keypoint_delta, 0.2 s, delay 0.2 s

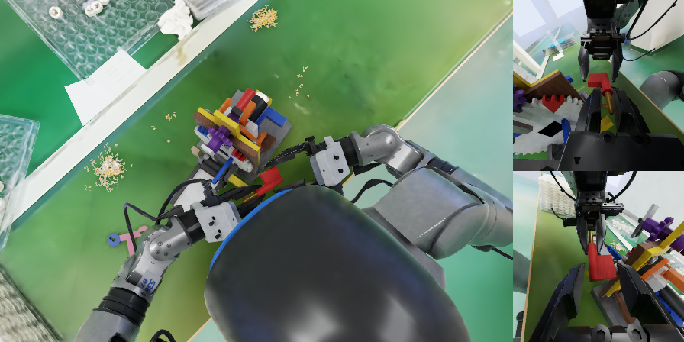R 32 631 111, -93 22 -30, -35 -31 88, 39. L 1 630 85, 84 26 48, 39 33 -86, 12. Camera 765, 0 98 19, 100 0 0

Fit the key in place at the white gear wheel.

R510498502498499504501502496 L500500499495497511505505490
